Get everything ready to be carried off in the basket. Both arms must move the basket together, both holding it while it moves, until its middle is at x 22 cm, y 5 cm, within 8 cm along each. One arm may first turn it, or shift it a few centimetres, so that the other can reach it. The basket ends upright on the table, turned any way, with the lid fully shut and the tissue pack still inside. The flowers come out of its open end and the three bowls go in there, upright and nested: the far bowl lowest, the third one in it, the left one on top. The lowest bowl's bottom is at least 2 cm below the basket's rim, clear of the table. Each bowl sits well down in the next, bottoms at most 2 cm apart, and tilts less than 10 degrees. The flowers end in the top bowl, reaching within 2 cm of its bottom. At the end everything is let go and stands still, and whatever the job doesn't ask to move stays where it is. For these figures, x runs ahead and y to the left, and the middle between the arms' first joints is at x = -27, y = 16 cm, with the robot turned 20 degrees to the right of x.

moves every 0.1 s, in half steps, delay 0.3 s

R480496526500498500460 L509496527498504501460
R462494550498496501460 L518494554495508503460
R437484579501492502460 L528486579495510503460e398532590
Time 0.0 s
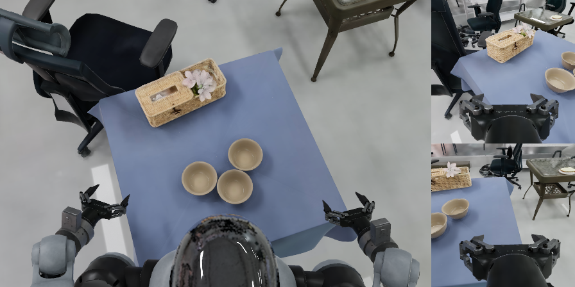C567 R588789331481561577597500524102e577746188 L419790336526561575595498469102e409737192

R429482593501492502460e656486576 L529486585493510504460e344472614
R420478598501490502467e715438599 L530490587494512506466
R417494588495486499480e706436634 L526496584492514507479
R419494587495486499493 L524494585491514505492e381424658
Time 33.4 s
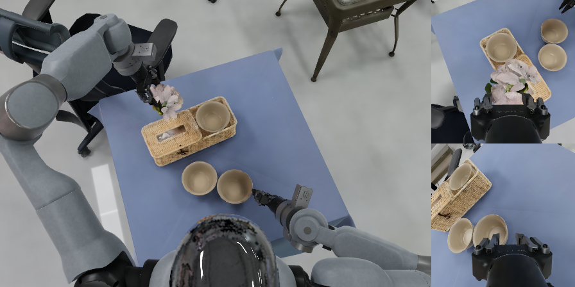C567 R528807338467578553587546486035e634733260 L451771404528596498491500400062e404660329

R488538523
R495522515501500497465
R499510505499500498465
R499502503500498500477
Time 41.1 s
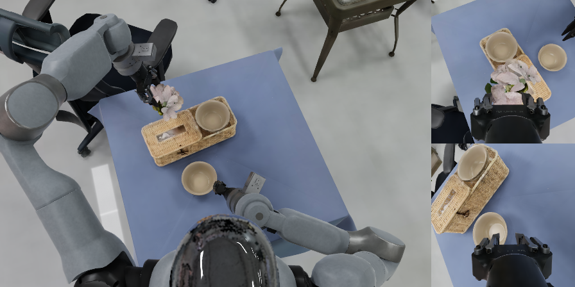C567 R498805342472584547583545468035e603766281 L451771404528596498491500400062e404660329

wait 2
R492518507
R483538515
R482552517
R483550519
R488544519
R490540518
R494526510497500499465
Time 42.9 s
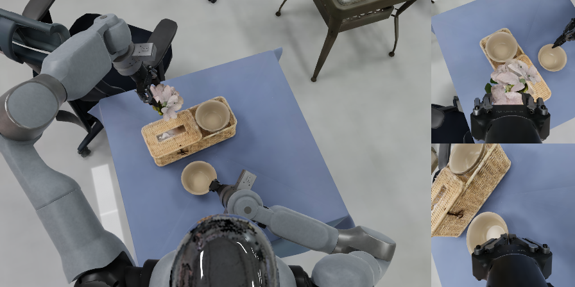C567 R494817348473584547583545468004e599768282 L451771404528596498491500400062e404660329

R491400505
R493402504
R493420504e518436594
R494438506e529410606
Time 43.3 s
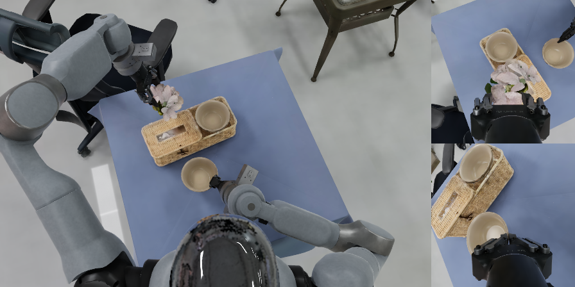C567 R494804348473585546583544467004e598766288 L451771404528596498491500400062e404660329

R502468508
R501486506
hold
hold
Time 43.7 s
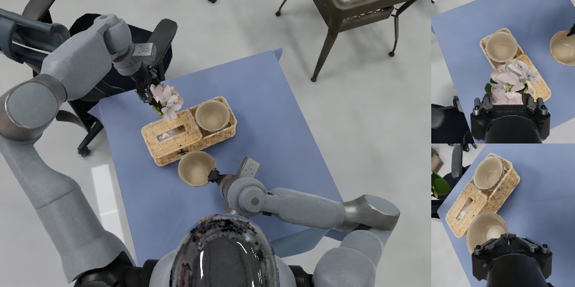C567 R493790348472584547583546467004e600757302 L451771404528596498491500400062e404660329

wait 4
R506494526
R511488551
R522486589e518456531
R524486604e520448535
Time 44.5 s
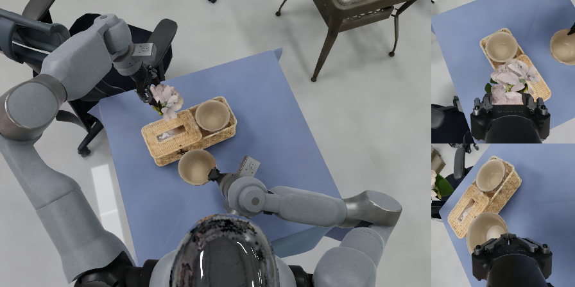C567 R493789348472584547583546468004e601754304 L451771404528596498491500400062e404660329

R532488618
R530492615
R531500612
R529502613501504502497e503470521
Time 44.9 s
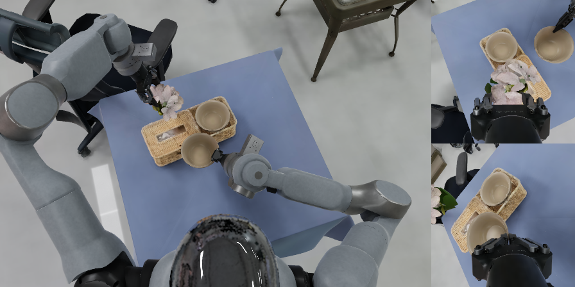C567 R496787364471584546583546469004e603747309 L451771404528596498491500400062e404660329

R527506609e500472523
R533508608
R523526579
R515540554
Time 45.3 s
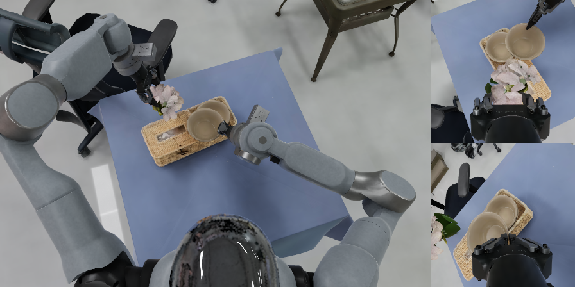C567 R500786385470583547583547469004e604742313 L451771404528596498491500400062e404660329

R506550522
R505552504
R501542497
R502536499
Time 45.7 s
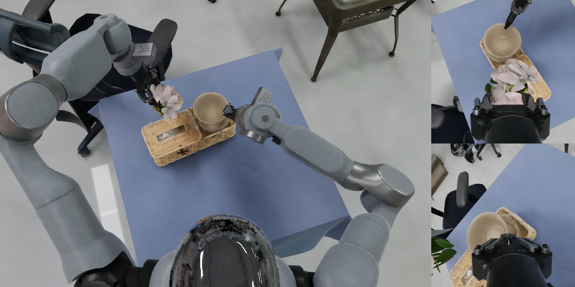C567 R504791400471583548582547469004e602740315 L451771404528596498491500400062e404660329

R500528500
R499524498
R499514498
R499508498e498512492
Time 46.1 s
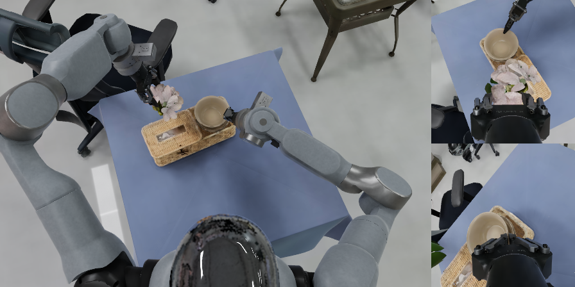C567 R504798400471583548582547468004e602743314 L451771404528596498491500400062e404660329

R500506500e499510494
R500504500
hold
hold
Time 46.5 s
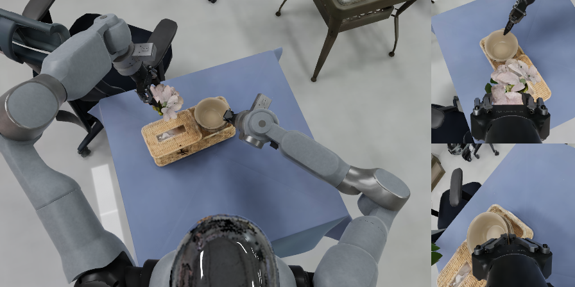C567 R504800400471583548582547468004e601744314 L451771404528596498491500400062e404660329

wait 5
R501502497500500500514
R500502500501500502509
R500500500501500502506
hold
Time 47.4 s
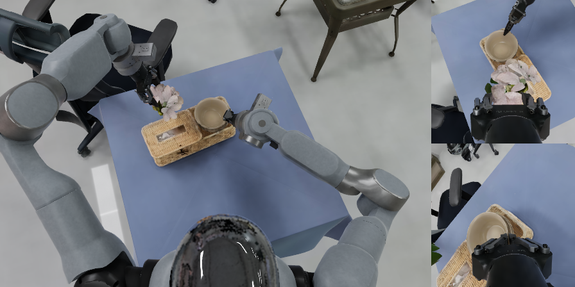C567 R504800400471583548582547468005e601744313 L451771404528596498491500400062e404660329

hold
hold
R507474489 L530500499
R512448481 L558500496
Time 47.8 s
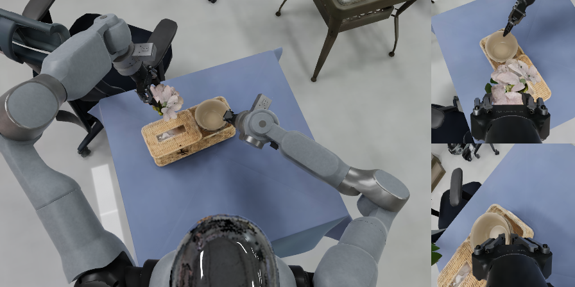C567 R504800400471583548582547468012e601744313 L451771404528596498491500400062e405660329

R532434467502500499539 L587500491
R553434455502500499539 L592504488
R572452444500500500528 L597506487
R580466442503498501509 L597506487
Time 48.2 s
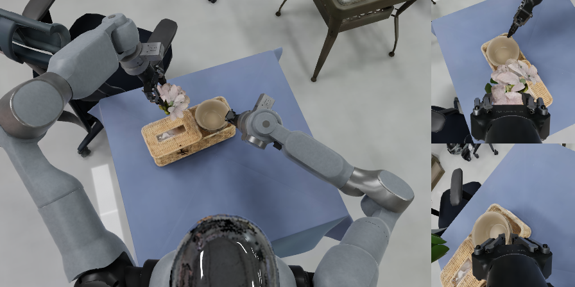C567 R506795397471583547582547468018e605743311 L458771404528596498492500400062e408659330

R585480439 L595508488
R584482437 L593510489
R567482449e553476428 L565532492
R553486460e538480438 L540552497e513540522
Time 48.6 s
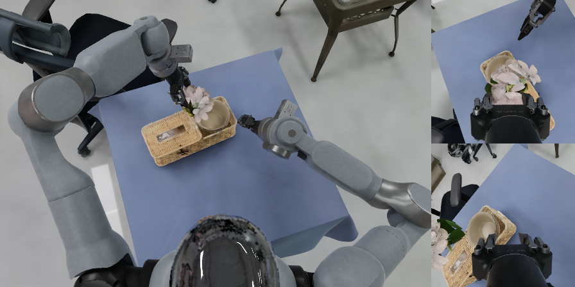C567 R521786386471583548582547468050e618737301 L478771402528596498492500400062e416659334

R524494477 L512560497e499544519
R508498493 L508552498
R496500498 L499538503
L500534500
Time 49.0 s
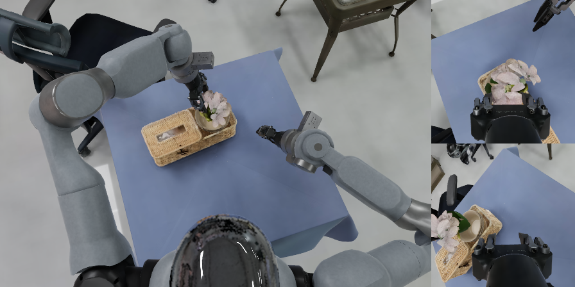C567 R534783377471583548582547469050e628732288 L489779401528596498491500400062e422663338

L502526499
L502522499
L503510501
L500504500
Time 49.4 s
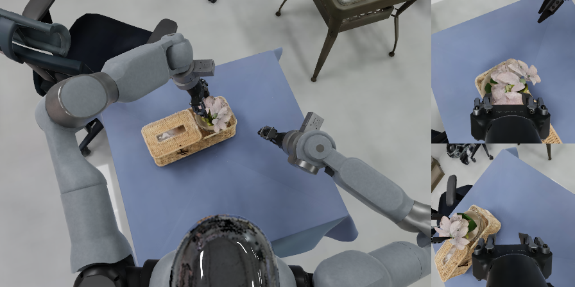C567 R534783377471583548583547469050e629731287 L489787401528596498492500400062e422668340

hold
hold
L500502500501502502520
L500502500501502502520
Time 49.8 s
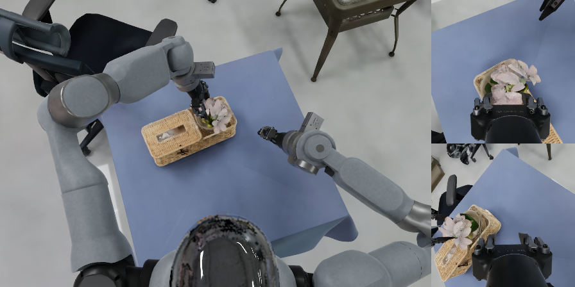C567 R534783377471583548583547469050e629731287 L490788401528596497492500400062e423669341

L502500499500500500515
hold
hold
hold
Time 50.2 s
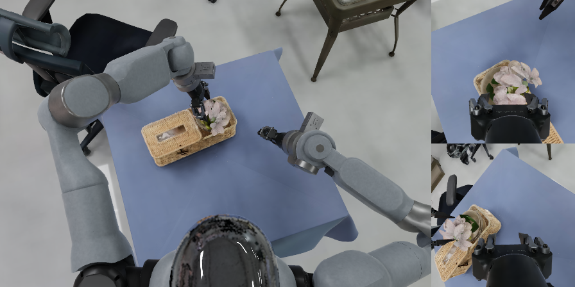C567 R534783376471583548582547469050e629731287 L489789401527596498491500400079e423669341

hold
L496478500
L488456500
L484438505
L482436501
L480430502
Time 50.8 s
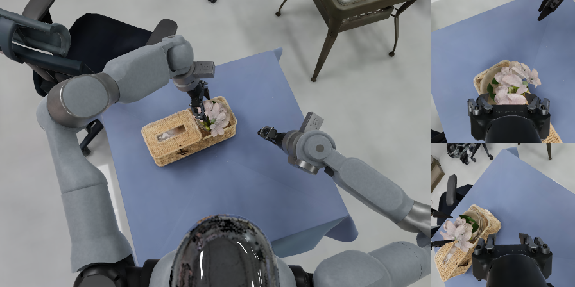C567 R534783376471583548583547469050e629731287 L489786401528596497491500400081e422668340

L478422501
L483432503
L488448503
L493476500
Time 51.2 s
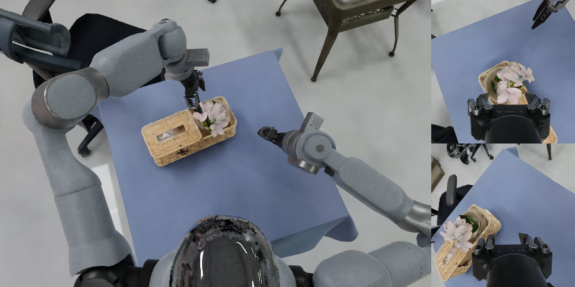C567 R534783376471583548583547469050e629731287 L485772401528596497491500400081e419661336

L495492503
hold
hold
hold
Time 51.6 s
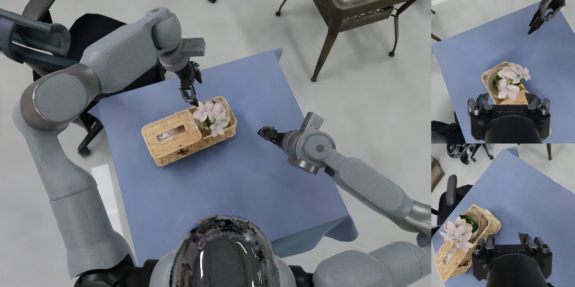C567 R534783376471583548583547469050e629731287 L484763402528596498491500400081e418656334

hold
hold
hold
hold
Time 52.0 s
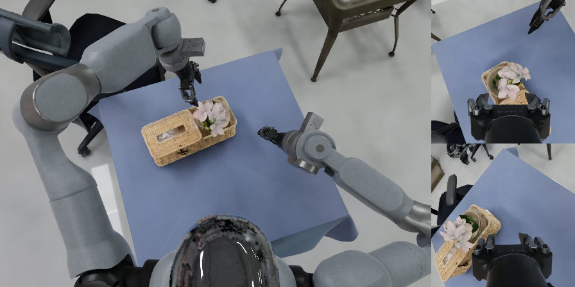C567 R534783376471583548583547469050e629731287 L483763402528596498491500400081e418656334

hold
hold
hold
hold
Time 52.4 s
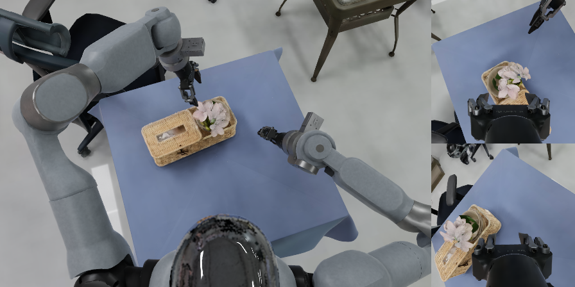C567 R534783376471583548583547469050e629731287 L483763402528596498491500400081e418656334

hold
hold
hold
hold
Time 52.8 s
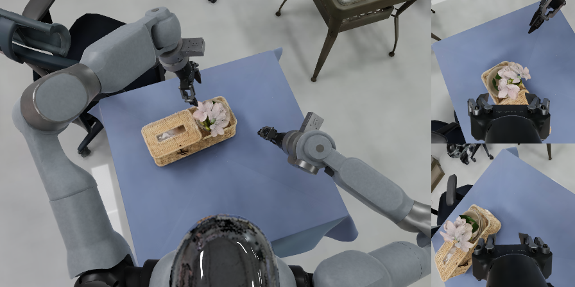C567 R534783376471583548583547469050e629731287 L483763402528596498491500400081e418656334

done
